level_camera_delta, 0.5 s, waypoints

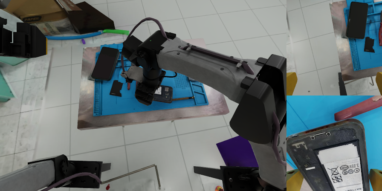R 26 523 248, 0 100 1, 41 0 91, 78. L -279 259 232, 3 89 45, 100 -1 -6, 94. Camera 566, 0 92 40, 100 0 0

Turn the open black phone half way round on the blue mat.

R500490497503362498483 L500500500
